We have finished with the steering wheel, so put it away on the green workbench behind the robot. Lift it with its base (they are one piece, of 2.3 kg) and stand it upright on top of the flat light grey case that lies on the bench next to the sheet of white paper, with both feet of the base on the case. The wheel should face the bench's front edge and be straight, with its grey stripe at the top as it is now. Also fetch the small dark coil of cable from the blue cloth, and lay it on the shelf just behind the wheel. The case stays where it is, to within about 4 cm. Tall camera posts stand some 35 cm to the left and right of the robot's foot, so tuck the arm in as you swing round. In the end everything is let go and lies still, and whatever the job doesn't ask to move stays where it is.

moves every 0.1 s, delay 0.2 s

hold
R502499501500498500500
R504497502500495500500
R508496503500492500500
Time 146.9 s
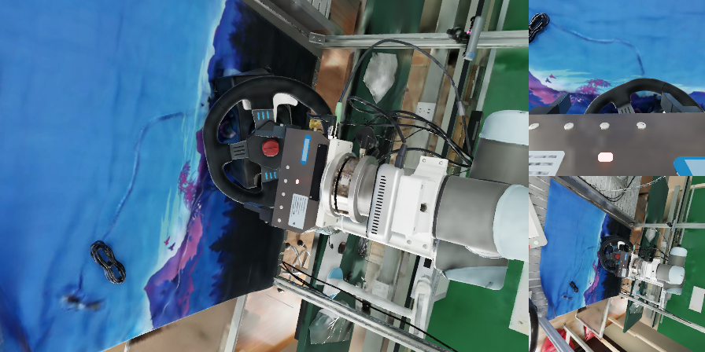C644 R605590206499600497471497404110

R511493505500489500500
R515491506501485500500
R518489507501482500500
R521488507501479500500
R524487509501476500500
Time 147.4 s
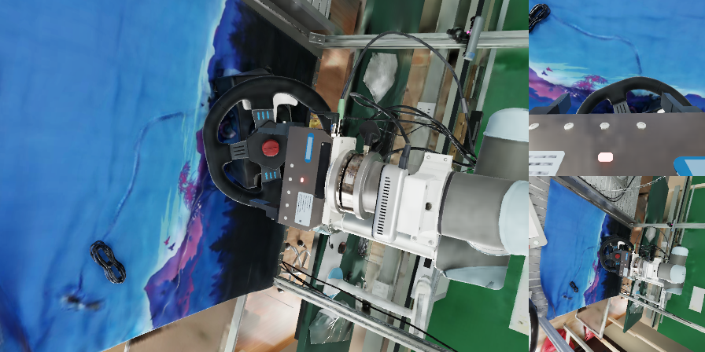C644 R608589207499600497480497402110

R527486509501473500500
R529485509501470500500
R531484509501468501500
R533483509501466501500
R535482509501465500500
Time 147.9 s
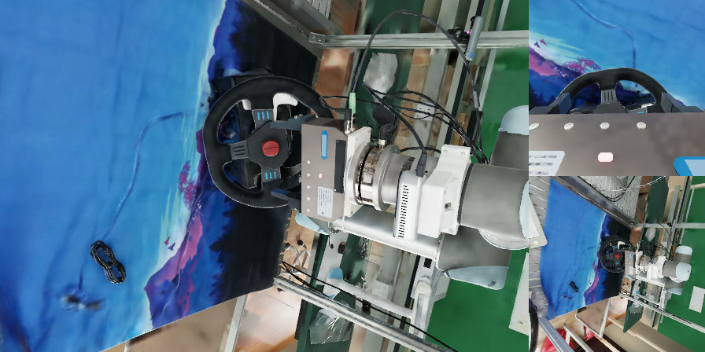C644 R615585209499600498506498400110

R536482508501463500500
R537482508501462500500
R538483507501461500500
R538483506501460500500
R538483505501460500500
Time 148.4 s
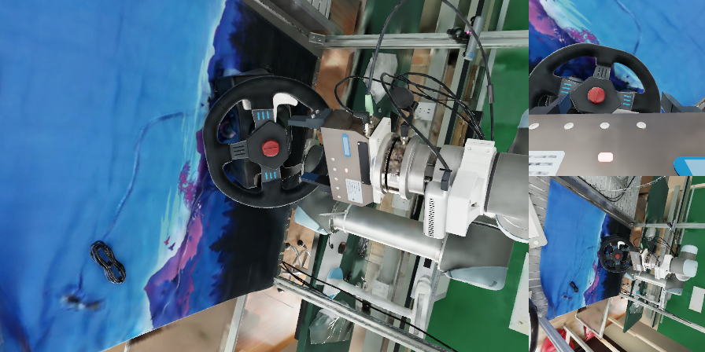C644 R625580212500600499542499409110

R538484504500460500500
R538484503500460500500
R538485502500460500500
R537486501501460500500
R536487499501461500500
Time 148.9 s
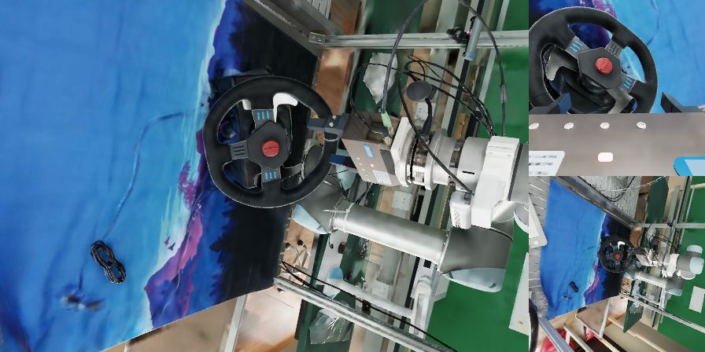C644 R636575213500600499575499434110

R534488498501462500500
R533489498501463500500
R531490497500465500500
R530490497500467500500
R528491496500469500500
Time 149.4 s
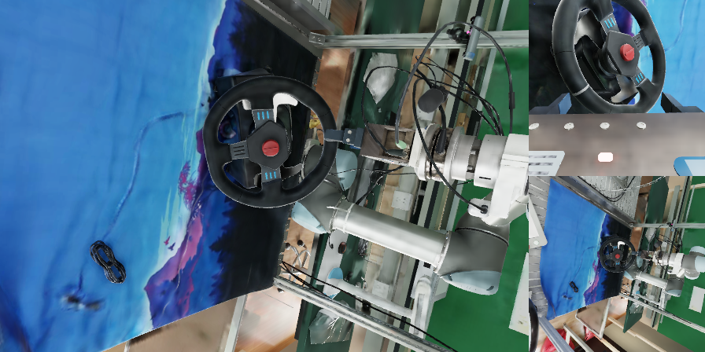C644 R646572213500600500595500469110

R526492496500471500500
R523493496500474500500
R521494496500477500500
R518495496500480500500
R515496496500483500500
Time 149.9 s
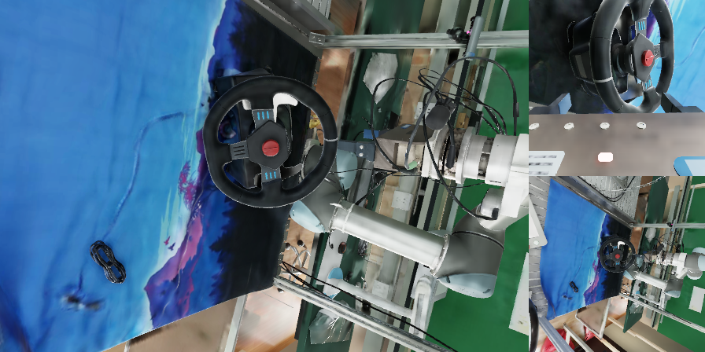C644 R654569212500600500600500500110

R512497497500487500500
R509498498500490500500
R506498499501494500500
R504499499501497500500
R502499500
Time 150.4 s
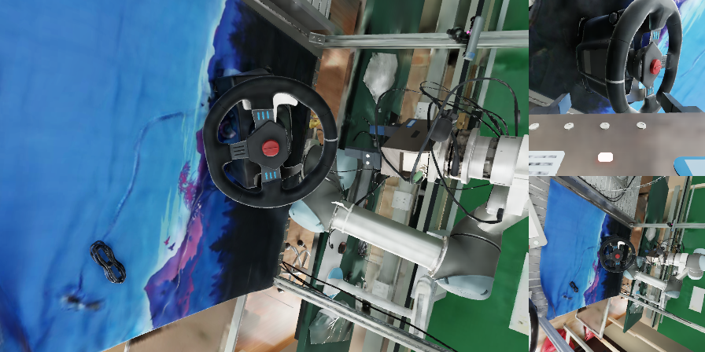C644 R658568211500600499599500517110

hold
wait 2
R500513500
R499542499
R500571497
R501578496
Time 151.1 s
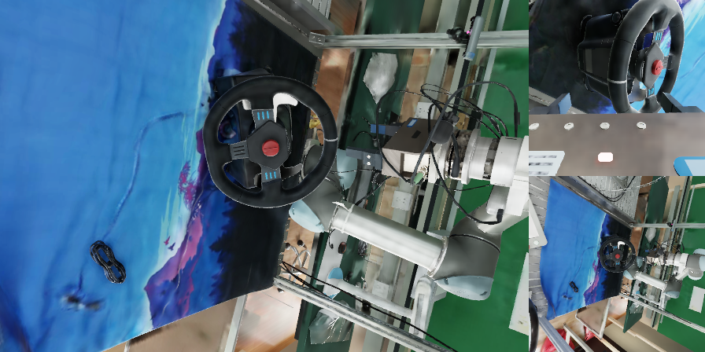C644 R659569211500600500598500519110

R502564496
R502543496
R502524497
R501512498
R500505499
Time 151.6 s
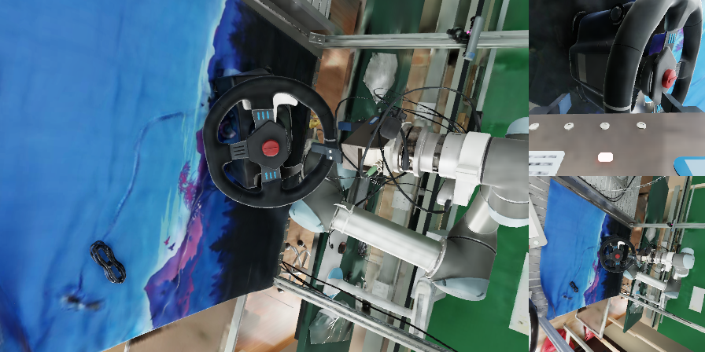C644 R659587210500600500598500519110

R500502500
hold
hold
hold
hold
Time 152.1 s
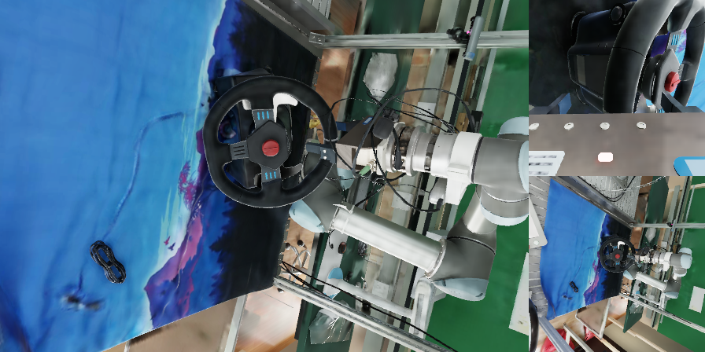C644 R659589210500600500598500519110

R500500500499501500460
R500500500499501500460
R500500500500501500460
R500499500500500500460
R500499500500500500460
R500499500500500500460
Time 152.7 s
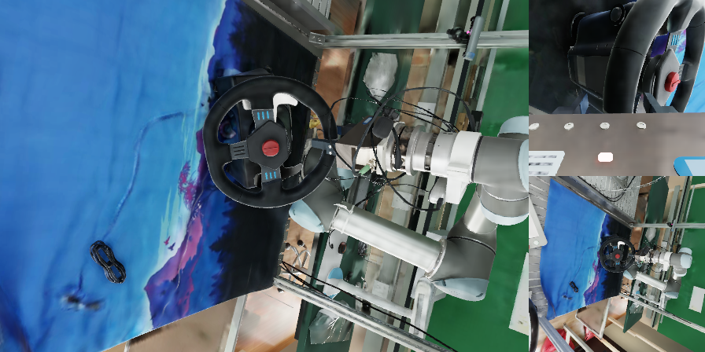C644 R659589210500600500598500518060

R500500500500500500464
R500500500500500500470
R500500500500500500470
R500500500500500500470
hold
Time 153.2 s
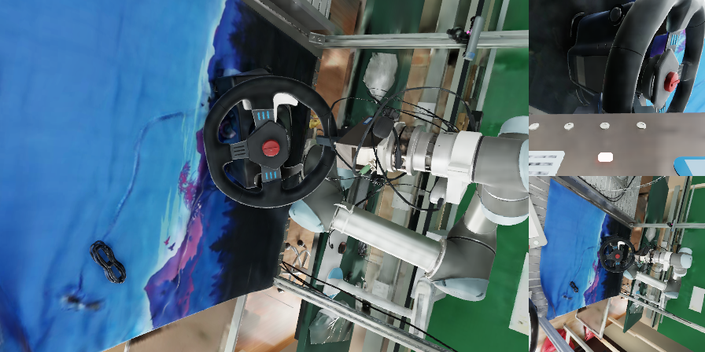C644 R659589210500600500598500518031

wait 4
R500499500
R500498500
R500498500
R500497500
R499496501
R499494501
R499493501
R499490500
R500488499
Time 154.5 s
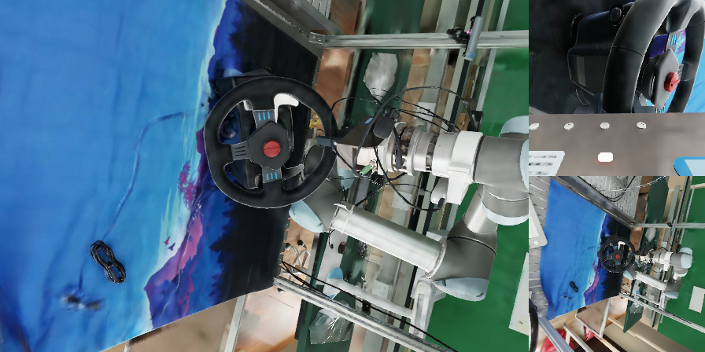C644 R660589210501600499598500518031

R500486494
R501484489501501501490
R502481481501502501490
R503478475501503501490
R504473466501505501490
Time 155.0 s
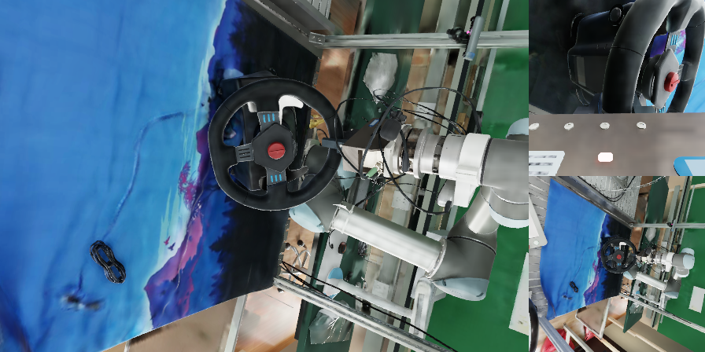C644 R660586209501600499598499518031

R505470459500506500490
R506466452500507500490
R507463446500507500490
R508460442501507501490
R509459440501508501490
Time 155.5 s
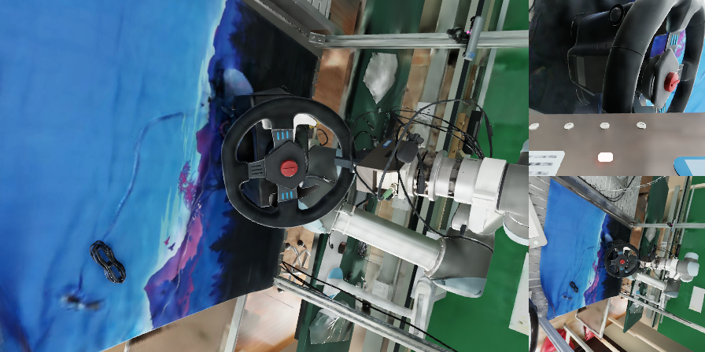C644 R661578198501600499599499513031

R512458439501508501490
R514458439500509501490
R516459440500509501490
R519459441500510501490
R522459442500510501490
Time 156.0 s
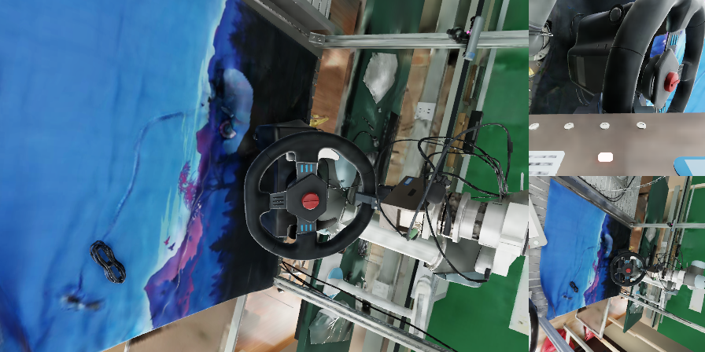C644 R664566181501600500600499504031

R525459443500510501490
R528459444500511501490
R531459446500511501490
R534459448500511500490
R536459449500512500490
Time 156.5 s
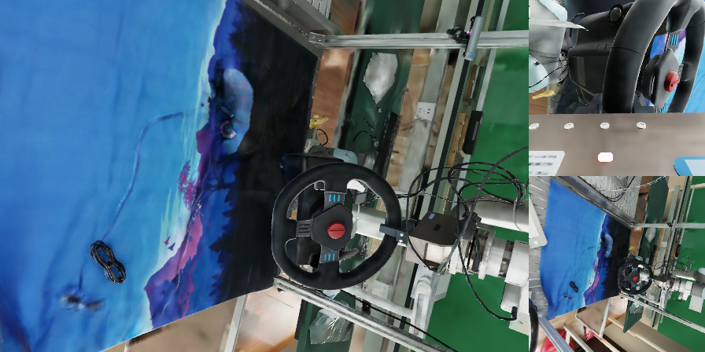C644 R671554163501600499600499494031

R539459451500512500490
R540459452501512501490
R542459454501513501490
R544459456501514501490
R547459460500515501490
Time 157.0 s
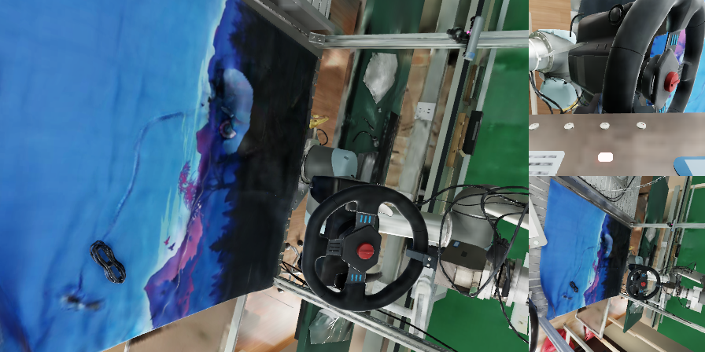C644 R682542148501600500598499481031

R549460463500516500490
R549461467500517500490
R548463469500517500490
R543467473500517500490
R538470476500516501490
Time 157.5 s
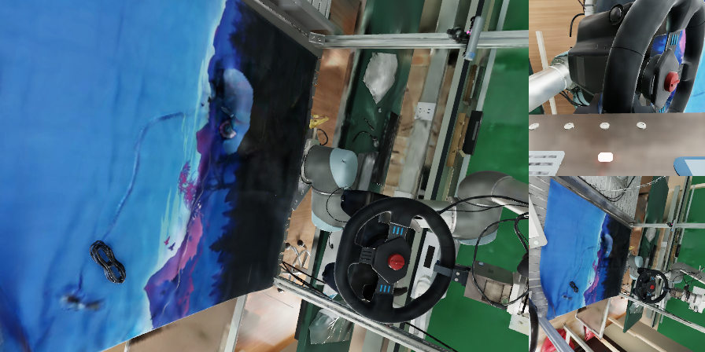C644 R696530136501600500594499466031

R531476481500513501490
R524481484500511501490
R516487490500507501490
R510492493500505500490
R505495497
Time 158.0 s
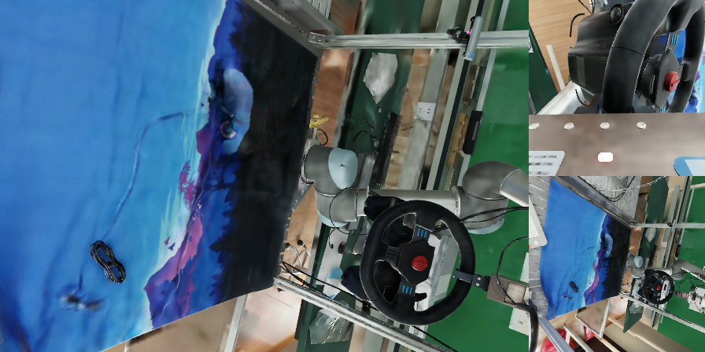C644 R707522129500600500588500452031

R502497498
hold
hold
hold
hold
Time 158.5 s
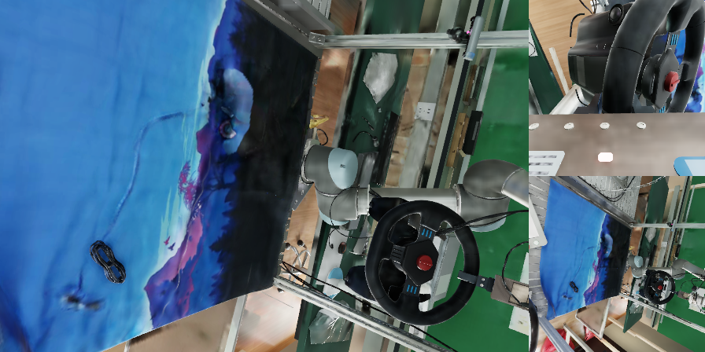C644 R708520128501600500586500449031

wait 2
R505500497500503500490
R510499494500507500490
R515499492500511500490
R518498491500513500490
R520499491500512500490
R522501491500510500490
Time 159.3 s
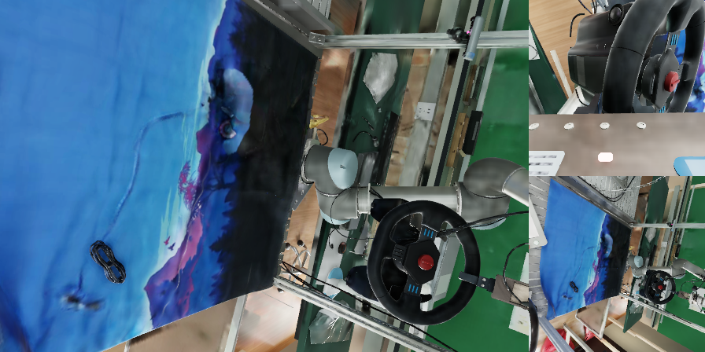C644 R710520126500600500583500445031

R522502491500509500490
R523503492500508500490
R523503492500507500490
R523503492500507500490
R523504492500507500490
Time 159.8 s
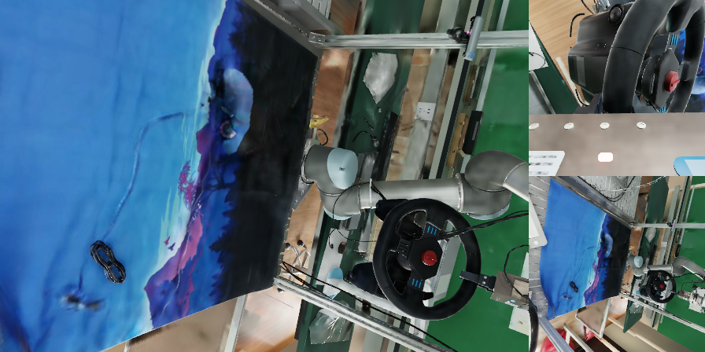C644 R717520123500600500577499436031

R518503494500505500490
R518504495500503500490
R519505496
R520506496500499501490
R522507495
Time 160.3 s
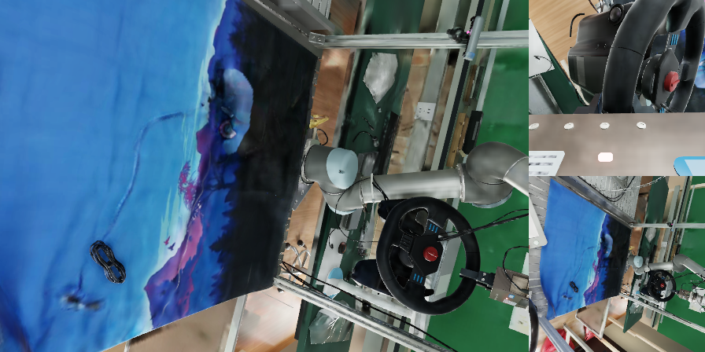C644 R723521121501600500573499432031

R522507495501498500490
R523507495501498500490
R523507495501497500490
R518506497
R518506497500497500490
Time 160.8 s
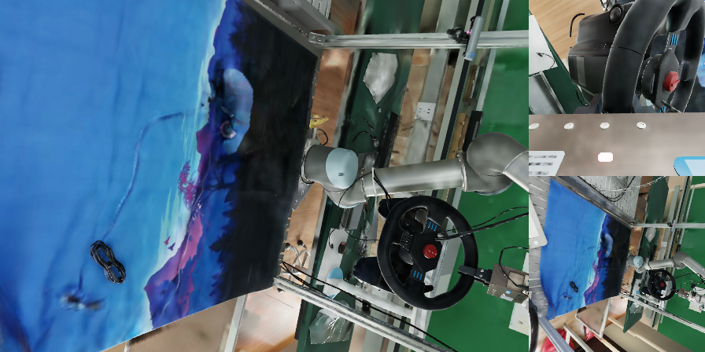C644 R729523119500600500574500433031

R519507498500496500490
R521507498500495500490
R522508498500495500490
R523508498500495500490
R523508498500494500490
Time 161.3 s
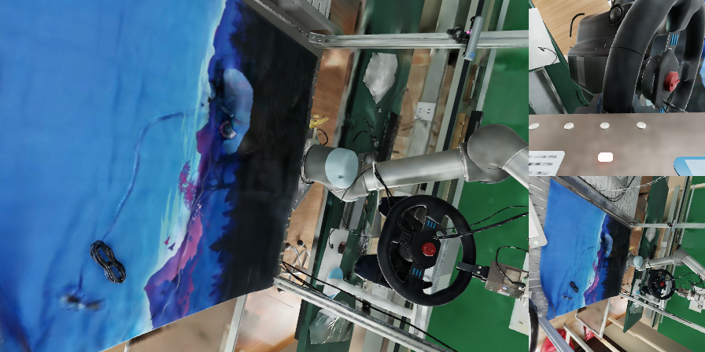C644 R735524118500600500576500435031

R523508499500494500490
R518506499500495500490
R519506500500495500490
R519506500500496500490
R521507501500495501490
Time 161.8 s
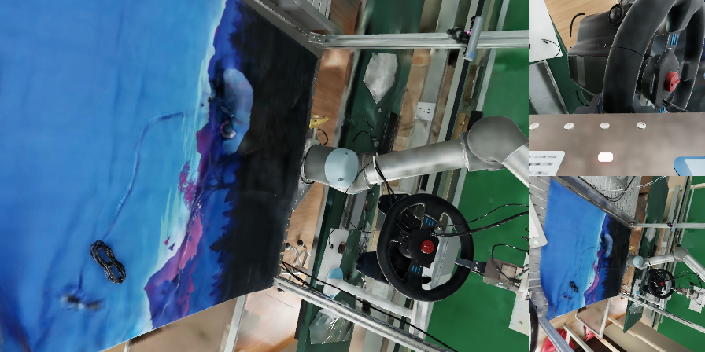C644 R742527117500600500580500440031

R522507501500495501490
R523508501500495501490
R523508501500495500490
R523508501500495500490
R519506501500496500490
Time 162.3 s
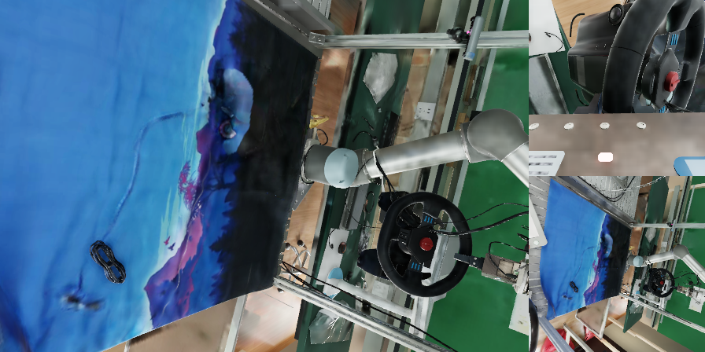C644 R748529117500600500583500444031

R519506501500496500490
R519507501500496500490
R520508501500496500490
R521508501500496500490
R522509501500497500490
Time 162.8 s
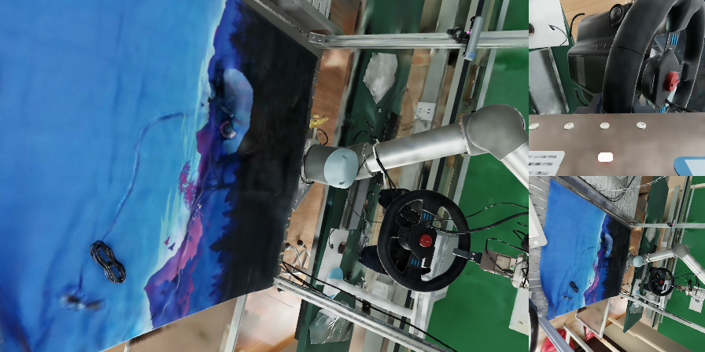C644 R754530117500600500585500448031

R523509501500497500490
R523509501500497500490
R518507500
R518508500500497500490
R518508500
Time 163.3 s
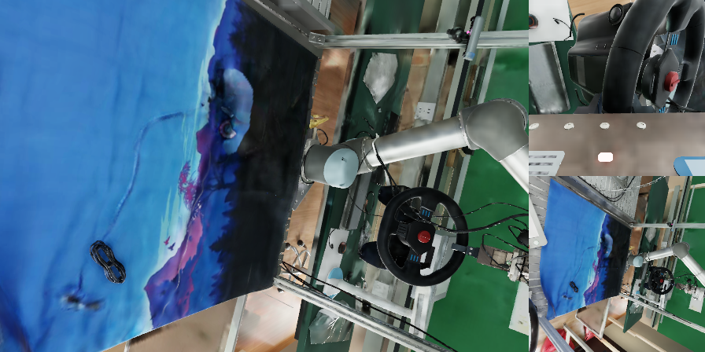C644 R761533118500600500587499451031

R520509501501497501490
R521509501501497501490
R522509501501497501490
R523509501
R523509501500497500490
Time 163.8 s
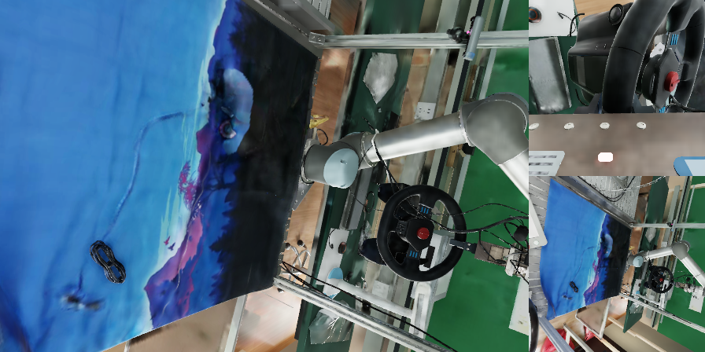C644 R767535118500600500589500454031

R518508500
R518508499
R518509498
R519510497
R521510497
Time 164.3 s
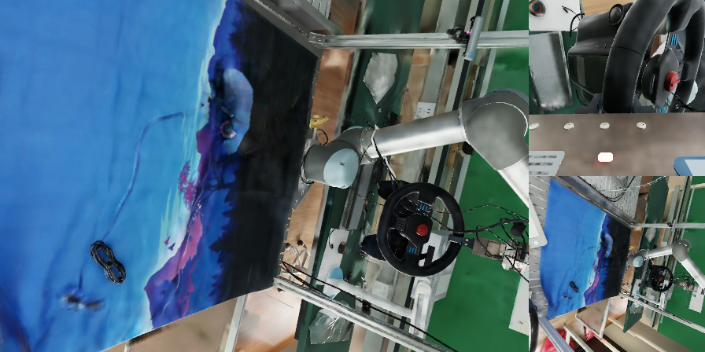C644 R774537118500600500590500456031

R522511497
R522511497
R522511497
R517509497
R517509497500499500490
